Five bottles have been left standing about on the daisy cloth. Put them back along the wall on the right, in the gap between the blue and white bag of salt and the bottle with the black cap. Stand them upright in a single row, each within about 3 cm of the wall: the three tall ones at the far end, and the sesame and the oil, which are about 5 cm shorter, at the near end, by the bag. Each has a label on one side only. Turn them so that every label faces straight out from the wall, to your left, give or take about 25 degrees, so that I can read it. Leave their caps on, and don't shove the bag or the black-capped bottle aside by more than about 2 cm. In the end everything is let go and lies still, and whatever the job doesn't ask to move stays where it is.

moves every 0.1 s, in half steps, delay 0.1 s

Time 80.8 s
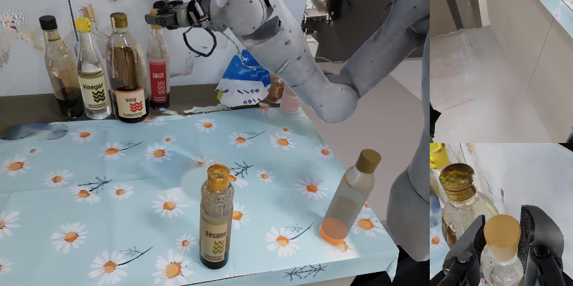C540 R465572446413526542543498590028e578608427 L568591252405525517517497598121e666613297

R500520502
R500512502
R500508502
R500508502
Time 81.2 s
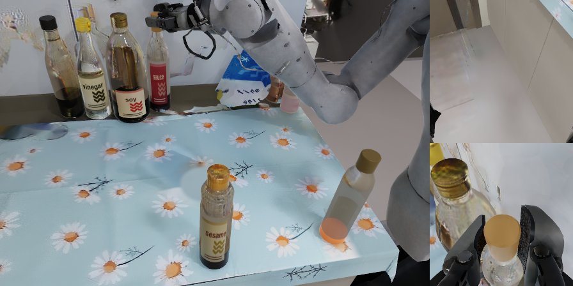C540 R465573447413526542543498590028e579609428 L568591252405525517517497598121e666613297

R500508502
R500506502
hold
hold
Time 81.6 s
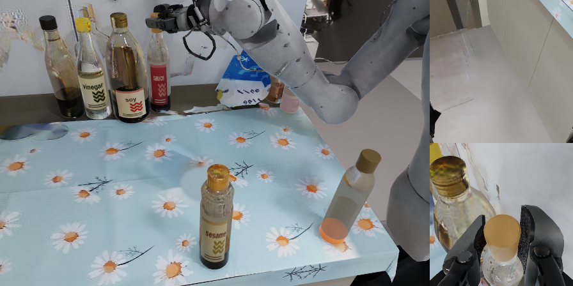C540 R465574447413527542543498590028e579609428 L568591252405525517517497598121e666613297

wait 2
R502500498500500500518
R502498498500500500518
R514492492500500500515
R522492486
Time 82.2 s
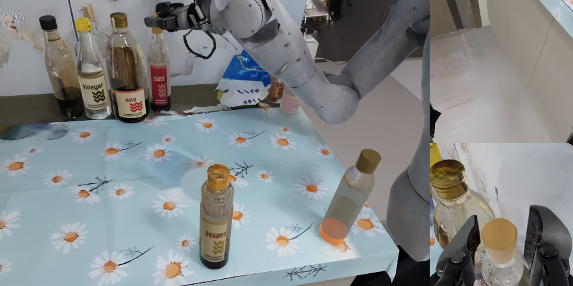C540 R466573448413526542543499590042e579609428 L568591252405525517517497598121e666613297

R540484474498496498500
R552480466498494498500
R553490443500476500500
R549506428500458500500
